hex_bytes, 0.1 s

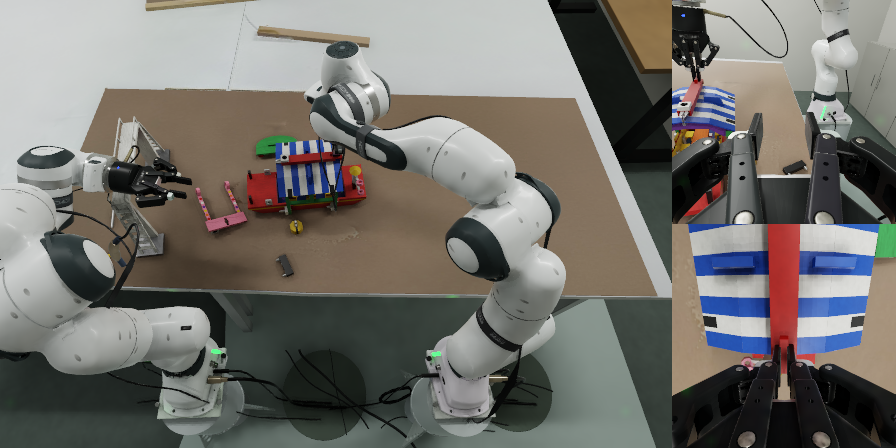R 17 921 706, -2 100 0, -12 0 99, 8. L -351 827 521, 99 11 -13, -12 -9 -99, 39. Camera 1126, 2 89 46, 100 -2 0

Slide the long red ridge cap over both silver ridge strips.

80C8057FF7F8827801C658008008008008008008DC
